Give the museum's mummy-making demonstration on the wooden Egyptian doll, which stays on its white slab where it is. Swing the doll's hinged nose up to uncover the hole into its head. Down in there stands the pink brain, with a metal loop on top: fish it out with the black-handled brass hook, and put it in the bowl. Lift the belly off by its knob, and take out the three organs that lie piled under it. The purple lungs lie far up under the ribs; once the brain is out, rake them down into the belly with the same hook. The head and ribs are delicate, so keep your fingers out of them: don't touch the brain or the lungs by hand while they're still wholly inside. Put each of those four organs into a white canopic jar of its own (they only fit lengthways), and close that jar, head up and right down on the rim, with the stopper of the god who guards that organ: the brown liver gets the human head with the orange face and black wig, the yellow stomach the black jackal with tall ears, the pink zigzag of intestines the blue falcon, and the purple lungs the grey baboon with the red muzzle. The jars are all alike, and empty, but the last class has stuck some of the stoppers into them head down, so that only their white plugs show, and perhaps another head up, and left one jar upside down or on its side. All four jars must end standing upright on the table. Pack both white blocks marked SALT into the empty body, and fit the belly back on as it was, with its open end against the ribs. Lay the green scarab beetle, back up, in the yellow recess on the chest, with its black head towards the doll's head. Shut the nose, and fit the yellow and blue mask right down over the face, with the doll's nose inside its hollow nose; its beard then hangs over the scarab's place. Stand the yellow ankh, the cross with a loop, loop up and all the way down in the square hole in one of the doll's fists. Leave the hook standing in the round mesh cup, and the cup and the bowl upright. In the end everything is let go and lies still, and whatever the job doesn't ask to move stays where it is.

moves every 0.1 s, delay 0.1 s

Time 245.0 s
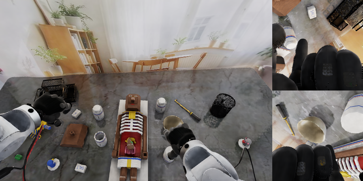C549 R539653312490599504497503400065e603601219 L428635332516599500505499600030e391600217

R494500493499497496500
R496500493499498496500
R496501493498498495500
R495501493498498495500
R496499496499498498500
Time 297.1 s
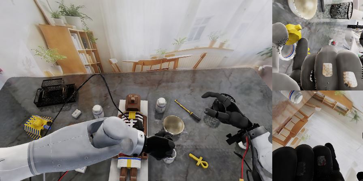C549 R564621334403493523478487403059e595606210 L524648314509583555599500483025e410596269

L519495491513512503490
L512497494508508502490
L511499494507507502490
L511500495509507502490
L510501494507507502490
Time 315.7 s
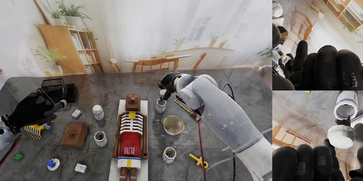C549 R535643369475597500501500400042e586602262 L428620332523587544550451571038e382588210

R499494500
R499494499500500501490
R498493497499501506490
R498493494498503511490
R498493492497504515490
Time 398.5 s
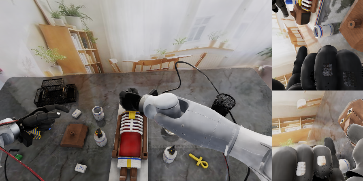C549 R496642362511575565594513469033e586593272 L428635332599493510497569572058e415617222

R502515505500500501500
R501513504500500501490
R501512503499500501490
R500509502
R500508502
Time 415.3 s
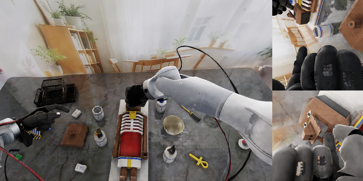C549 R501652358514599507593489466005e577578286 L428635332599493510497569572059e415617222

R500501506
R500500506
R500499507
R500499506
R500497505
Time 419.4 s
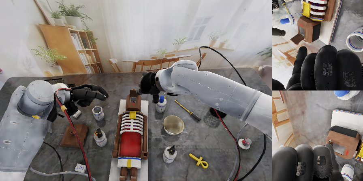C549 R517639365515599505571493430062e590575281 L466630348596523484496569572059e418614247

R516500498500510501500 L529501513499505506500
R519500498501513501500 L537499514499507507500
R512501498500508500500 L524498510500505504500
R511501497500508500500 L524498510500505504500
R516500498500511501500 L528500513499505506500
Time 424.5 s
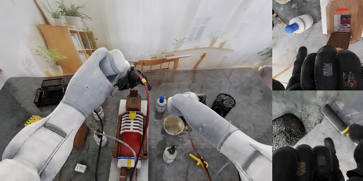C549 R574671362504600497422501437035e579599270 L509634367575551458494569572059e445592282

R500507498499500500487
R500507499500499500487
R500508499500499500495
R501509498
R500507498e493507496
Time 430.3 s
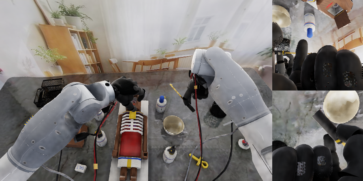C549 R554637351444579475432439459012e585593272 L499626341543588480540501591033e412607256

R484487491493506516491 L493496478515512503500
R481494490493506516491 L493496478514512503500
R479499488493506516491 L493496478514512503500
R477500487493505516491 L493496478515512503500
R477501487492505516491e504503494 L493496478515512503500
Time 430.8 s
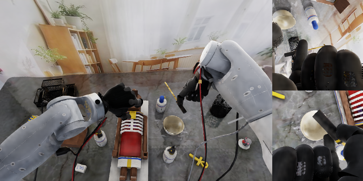C549 R544632346421555473451417474012e589590272 L495623331536593497559480578033e400604247

R475501487492506517491e504503493 L493497477514512503500
R479503487492506515491 L493497477514512503500
R478503486492506516491 L493496478514512503500
R475502487492506517491 L493496478514512503500
R474502487492506518491e500511488 L493496478514512503500
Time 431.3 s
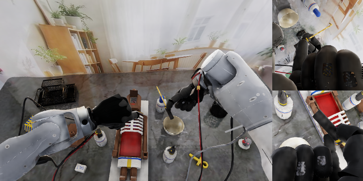C549 R530632339406525476477403490012e588594268 L492620321532593516575464556033e390597240

R474502486492505518491e500511487 L493497478514511503500
R479506486492505515491 L493496479515511503500
R476504486492506516491 L494498480514511503500
R474502486492506517491 L494499481513511503500
R474502485492506517491e491517483 L500511490509508502500
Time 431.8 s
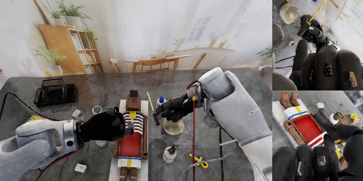C549 R518632333402495483505400503012e586601263 L489618313532589534585457532033e383589235

R473502485492506518491e491516482 L506523500505505502500
R477504486493504515491 L505518503
R480503488494503513491 L502505502
R484502492495504511491
R491502495497503506491
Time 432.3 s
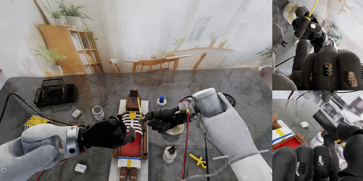C549 R505632326407464494535407514012e579610254 L490624311533586539588457521033e383591235

R492501495497502505491
R492499496497502505491e499502496
R491500496497501505491e499502496
R494503495498501504491
R493502496498501505491
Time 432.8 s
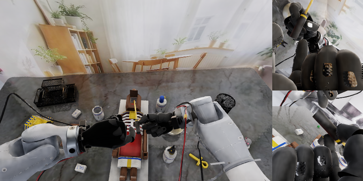C549 R501632324410456499543412517012e577612251 L490624311533586539588457520033e384591235

R493501496498501504491
R494500497498502504491
R496500498499501503491
R498500499
hold
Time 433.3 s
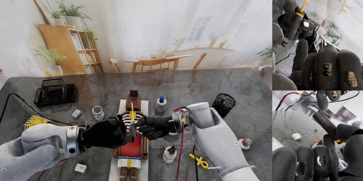C549 R498633322414450502550415519012e574614249 L490624311533586539588457520033e384591235

hold
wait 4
L509503499501501500500
L517506498
L514505499
L510506501500501500500
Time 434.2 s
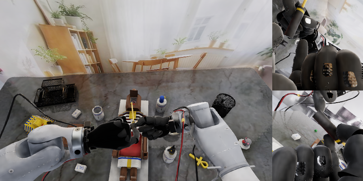C549 R498633322414449502550415519012e574614249 L494625311533586539588457519033e386593236

L510507502
L510507501
L506507502501500500489
L503507504501500501489
L503506503
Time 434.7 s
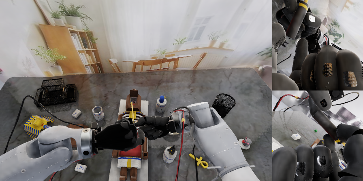C549 R498633322414449502550415519012e574614249 L498628311534586539588457518026e389597238

L503505502
L502506502
L502506504
L502504503
L501502502
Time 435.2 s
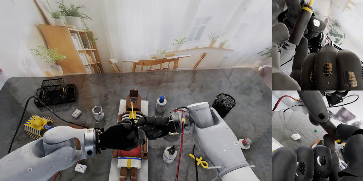C549 R498633322414449502550415519012e574614249 L499631313533586539589458518023e391598239

hold
hold
hold
hold
L500499500500500500478
L500499500500500500478
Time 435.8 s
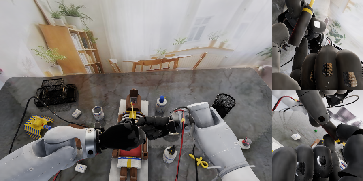C549 R498633322414449502550415519012e574614249 L499631313533586539589457518023e391599239

L500499500500500500492
L500500500500500500492
L500500500500500500492
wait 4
R500500500500500500520
R500500500500500500520
R500500500500500500514
hold
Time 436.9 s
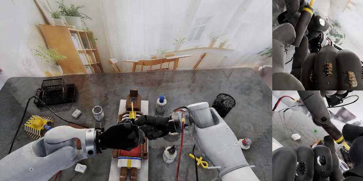C549 R498633322414449502550416519024e574614249 L499631313533586539589457518012e391599239

hold
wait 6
R510506500 L499494510493498498492
R521512500 L499489520486496495492
R525513506501503498532 L498485529485494495492
R523509512503505497532 L498486529484494495492
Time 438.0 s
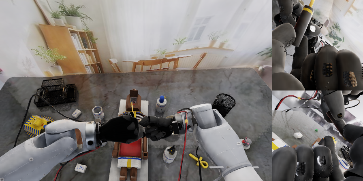C549 R503635323414449502550416518034e575614249 L499629317536589528586457527012e393600242

R518500523507510495516 L498485528485494495492
R515494531510514494500 L497485528485494495492
R508492520507508497500 L498491518491496497492
R507493519507508496500e502500498 L498491518492496497492
R509492528509512494500e500501498 L499490520487496496492
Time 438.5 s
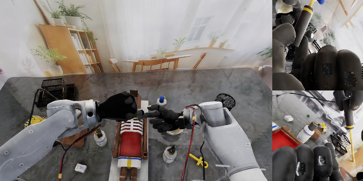C549 R509635332412454509546411503057e576614248 L499623328541590511580458543012e398602248

R508492521507509496500 L498490518491496497492
R507492521507509497500 L498490519491496497492
R508492528509512495500 L498490521486496496492
R507492521507509496500 L498491518491496497492
R506491521507509496500 L498491519491496497492
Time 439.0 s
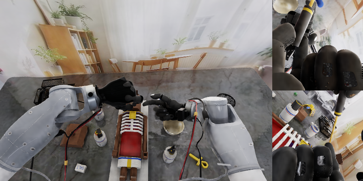C549 R513631345410460519537409482057e575615247 L499619336547588493574465557012e404603254

R509492529510512494500 L499489521486496496492
R506492522507509496500 L498490518491496497492
R506491522507509497500 L498490518492496497492
R509490529510512495500 L498490520486495496492
R507491522507509496500 L498491518491496497492e504491515
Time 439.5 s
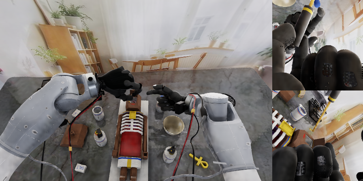C549 R517628358412464530524410463057e570616248 L498615344554581478568473569012e409602261

R507491522507509496500 L498491519491496497492e503490515
R509490529509512494500 L498491520486496496492
R506491522507509497500 L498492517491497497492
R502495508503503499500 L499491518490496497492
R502501502e504499500 L499489522485495496492
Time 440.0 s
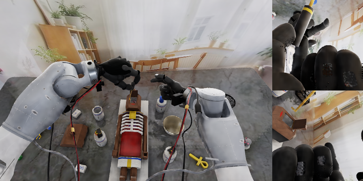C549 R520624369415465539511415449057e565616250 L498610353561572467562483577012e412598268

R502501501 L498485527484494495492
R502501500 L497486525486495495492
L498491517491496497492
L498497515492497498492
L499501514491497497492
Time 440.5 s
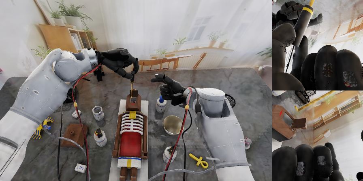C549 R520624369415466539511415449057e566616250 L498605363568559456555498583012e418593276

L499502511494497498492
L499505505
L499507502
L499508501
L500509500
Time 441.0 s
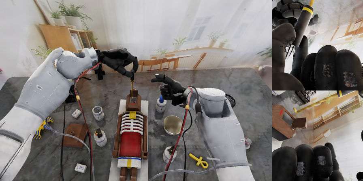C549 R520624369415466540510415449057e566616250 L497607366571554455553502585012e421592278

L500509500
L500509500
L500508500
L500505499
L500503499
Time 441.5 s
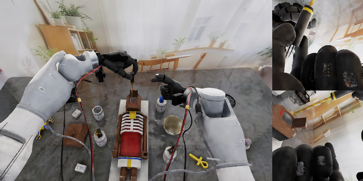C549 R520624369415466540510415449057e566616250 L497610366571554455553502585012e421592278

hold
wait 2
Le490490503
Le480479507
L498502501e478471510
L498503500e481468511
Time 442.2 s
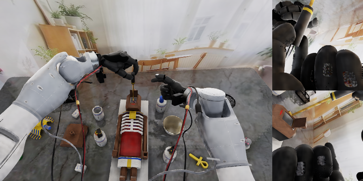C549 R520624369415466540510415449057e566616250 L498610366572552454553502585012e417588279

L498503500e485467511
L497504500e491475508
L498502500
hold
hold
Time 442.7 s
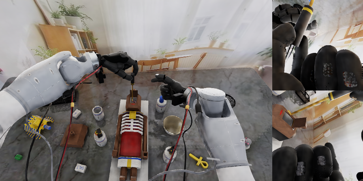C549 R520624369415466540510415449057e566616250 L497611366571554454553503585012e412577283

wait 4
L500499501499507499492
L499499501500515499492
L498500504500516500492
L497501504500513502492
L498501504500506502492
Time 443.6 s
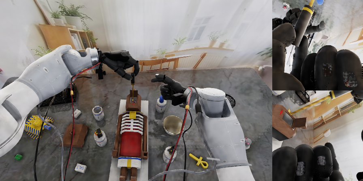C549 R520624369415466540510415449057e566616250 L497610365560553441569502572012e422574288

L498500503
hold
hold
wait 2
R498499495506497497505 L500494500
R497497489513493493505 L500487500
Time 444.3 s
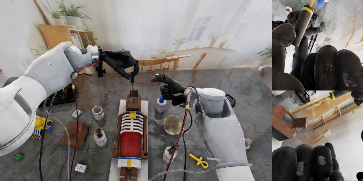C549 R520623369414466538510416447058e567616249 L497610366558554439571503570012e427572290

R497498486515491490500 L500482499501500500492
R497499486515492490500 L501482498502501500492
R496499486515492491500 L500489490506502503492
R496499485514491491500 L500494483510503506492
R497499486514491490500 L500499474513505508492
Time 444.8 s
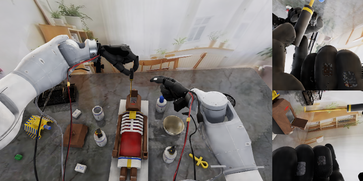C549 R518622362405472517507431428061e573615247 L496604364556559442572502570012e420570289

R497498487515491490500 L501503469515507509492
R496498486515491491500 L501504468516508508492
R496498486515491491500 L501504469516508507492
R497498486515491491500 L501504470516508506492
R497498486515492491500 L501503471516509506492
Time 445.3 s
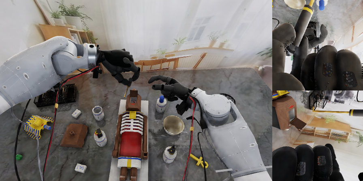C549 R517620356401485498509450414061e578614245 L495605352541579455578496562012e405570282

R497498487515492491500 L501502473515510505492
R496498487515491491500 L500501474515510504492
R497497487515492490500 L500502474515510503492
R497496488515492490500 L500503474515511503492
R497496487515491491500 L501503475515512503492e487494491
